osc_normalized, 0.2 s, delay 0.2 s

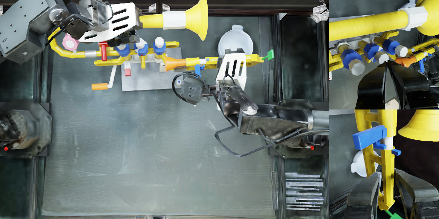R 174 -167 259, 71 4 -71, 71 3 71, 18. L 212 54 308, 12 -51 -85, 3 -86 52, 0. Camera 1 -5 857, 8 -2 -100, 0 -100 2

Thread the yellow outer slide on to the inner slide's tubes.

[-0.001, 0.019, 0.001, 0.000, 0.000, 0.000, 1.00, 0.000, 0.000, 0.000, 0.000, 0.000, 0.000, 1.00]
